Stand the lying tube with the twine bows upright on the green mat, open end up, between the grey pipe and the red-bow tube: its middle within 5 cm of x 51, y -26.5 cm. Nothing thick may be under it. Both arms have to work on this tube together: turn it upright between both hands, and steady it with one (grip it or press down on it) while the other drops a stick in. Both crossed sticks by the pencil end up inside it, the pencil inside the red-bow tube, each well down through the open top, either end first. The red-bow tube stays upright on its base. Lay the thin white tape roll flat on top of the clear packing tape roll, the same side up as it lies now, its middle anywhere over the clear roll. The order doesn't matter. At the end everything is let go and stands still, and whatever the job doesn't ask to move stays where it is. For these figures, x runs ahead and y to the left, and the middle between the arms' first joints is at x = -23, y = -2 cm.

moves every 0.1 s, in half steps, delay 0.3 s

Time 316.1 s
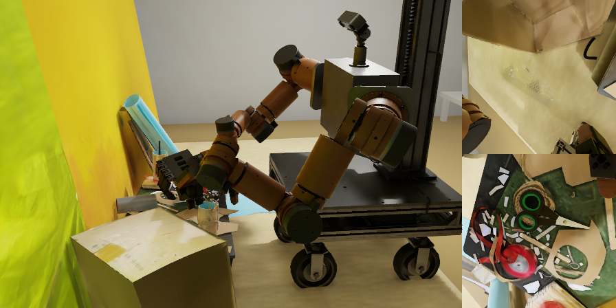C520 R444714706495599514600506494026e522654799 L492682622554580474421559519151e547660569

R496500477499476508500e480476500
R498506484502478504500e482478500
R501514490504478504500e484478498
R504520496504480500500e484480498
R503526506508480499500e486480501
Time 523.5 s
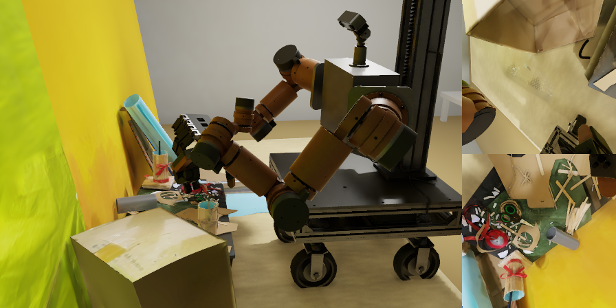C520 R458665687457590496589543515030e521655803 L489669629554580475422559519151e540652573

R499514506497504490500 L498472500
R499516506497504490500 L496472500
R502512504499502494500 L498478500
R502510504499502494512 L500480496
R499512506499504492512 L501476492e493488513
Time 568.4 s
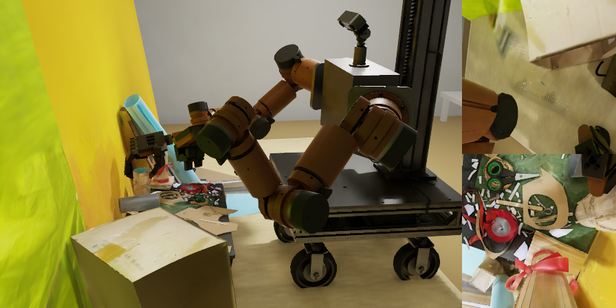C520 R410700733504600493592494461052e519654800 L494636583540590481415544529151e534638537

R500500500500500500508
hold
hold
hold
R500500500500500500523
R500500500500500500523
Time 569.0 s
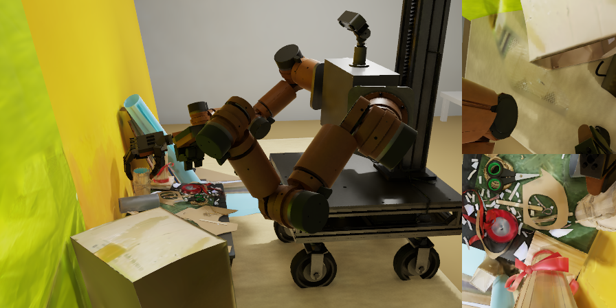C520 R410700733504600493592494461076e519654800 L494636583540590481415544529151e534638537

R500500500500500500507
hold
hold
hold
R500480500
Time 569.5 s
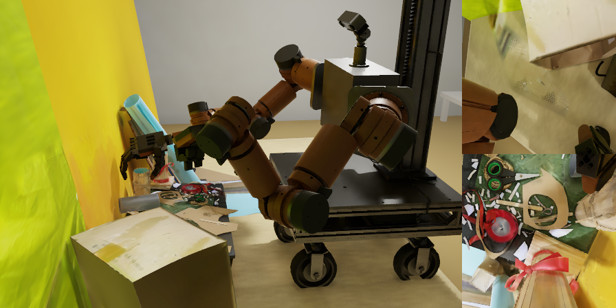C520 R410700733504600493592494461099e519654801 L494636583540590481415544529151e534638537

R500460500
R500438498
R502424498
R526424487
R547430477
R557436472
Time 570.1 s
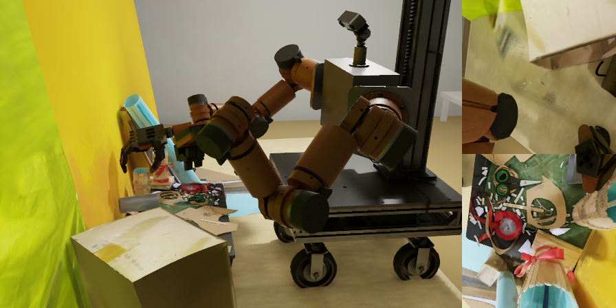C520 R410690733505600494592493461099e517653802 L494636583540590481415544529151e534638537

R562438468
R536466480
R509490493e507506491
hold
hold
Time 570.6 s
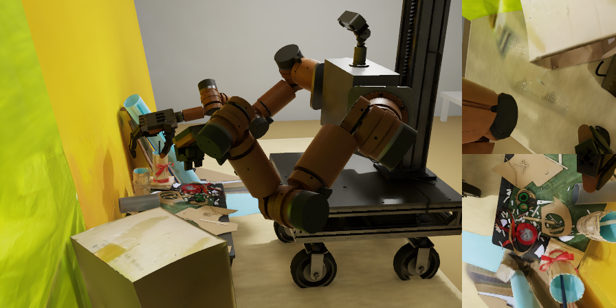C520 R423673727504600494592493460099e518653802 L494636583540590481415544529151e534638537

hold
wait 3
R509504493498498500490 L503508508500502502500
R517506488498496500490 L506514519500504502500
R520508486498496498500 L508516521500506502500
R520508484498494498500 L506516521498506502500
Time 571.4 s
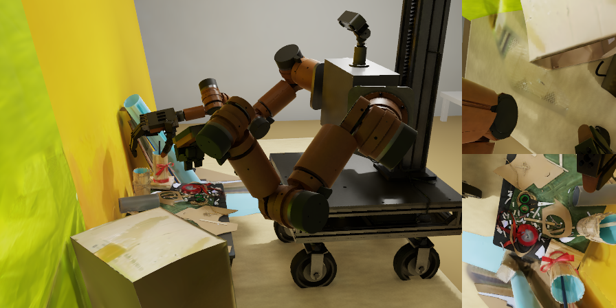C520 R423672727504600493592493461094e519654801 L494636583539590481415544530151e534638537

R518506486 L506516521498504500500
R517506488498496500484e517516492 L506516521500504500500
R520508486496494498484e519518492 L506516521500506500500
R520510484496496498500 L506516521500506502500
R520506484498496500500 L508516523500506502500
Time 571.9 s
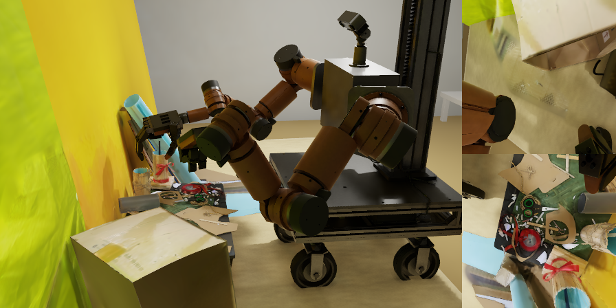C520 R428674723505600492593492465081e521656801 L496640588537590478416543533151e535642540

R520506484498494498500 L508516523
R520508486498494498500 L506516521500504500500
R520508486498496500500 L506516521500506500500
R520508484498496500500 L508516523500506502500
R520508484498496498486 L508516521500506502500
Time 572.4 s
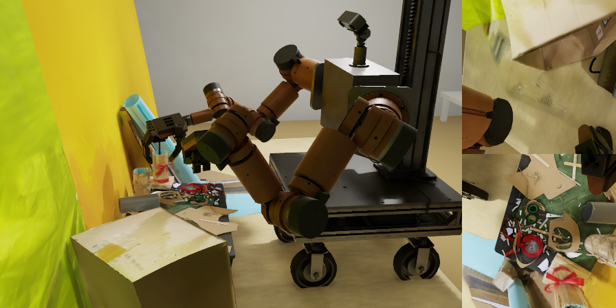C520 R434676719508599490595490470073e524659800 L497645594535591476417542537151e536645543

R520508486498496498486 L506518521
R520508486498494500500 L506518523500504500500
R520510486496494500500 L508516523498506500500
R518510486 L508516521498506500500
R518510486498496498500 L506516521500506502500
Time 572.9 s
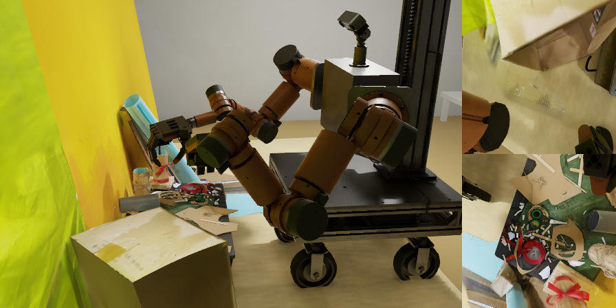C520 R439678715509599488596488474059e526660800 L499649600533591475419541541151e538649546

R520510484498494498500 L506516523
R520510486 L506516523500504500500
R520510486498496500491 L508516521500506502500
R518512484498494498491e501502506 L508516521500506502500
R516514486e499500506 L506518521500506500500
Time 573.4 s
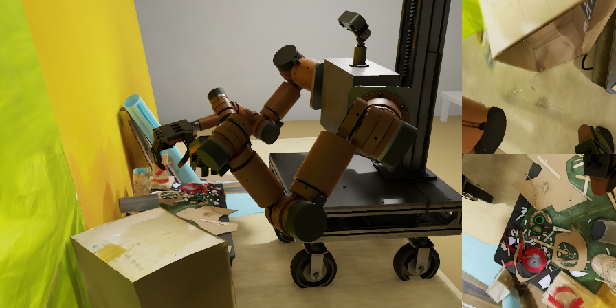C520 R443680711510599487597487478059e529662800 L500653605531591472420541544151e540651549

R515514488498498500500 L506518521500506500500
R518514486498496500500 L508516523
R518514486498496498500 L508516523500504500500
R518514486498496498500 L506516521500506502500
R518514486 L506516521498506502500
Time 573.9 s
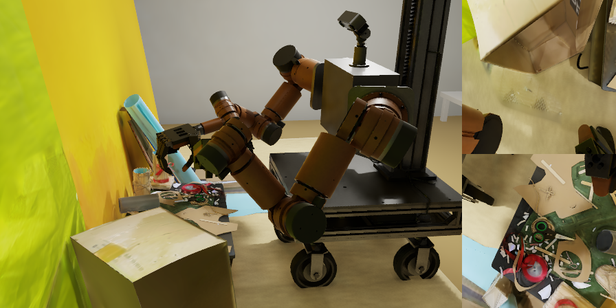C520 R448684707512598485597486482050e531663801 L502658612529591471422540548151e542654552

R515516488498496500500 L506518521498506500500
R515516488e497498510 L506520521
R513518487500498500500e493496507 L506520519500504500500e510508497
R513516487500496500500 L506520519500506502500e508506497
R515518488 L504520517500506502500
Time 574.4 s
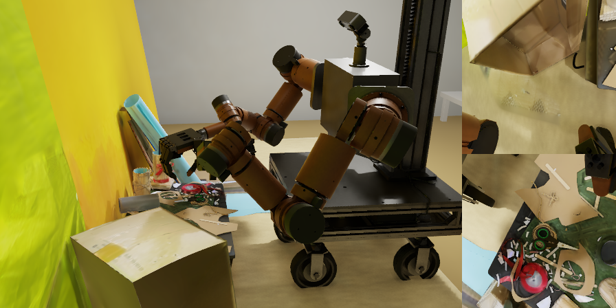C520 R453688703513598484598484486050e533665800 L504663617526591468424540552151e544656555

R513518487498498500500 L504520519
R515518488498496500500 L506520519500504500500
R515518488e498498504 L506520519500506500500
R513516487500498498494e494496501 L504522517500504500500
R511516489500496500494 L503522514500504500500
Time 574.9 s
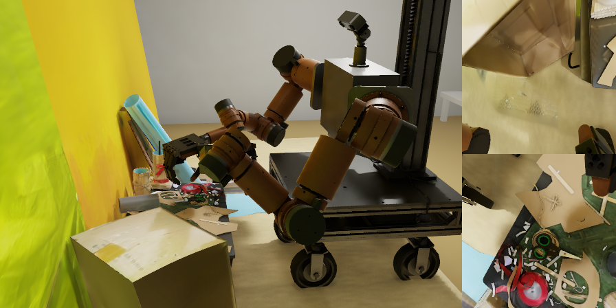C520 R457692699514597483598484489050e534665801 L505668622524591467426539555151e546659557

R513518487 L503524514498504500500
R515520488500498498500 L503524514498504500500
R515518488e496496502 L503524514500504500500
R513518487498496500500e494496503 L503524514500504500500
R511518487 L505524515500504500500e507504495
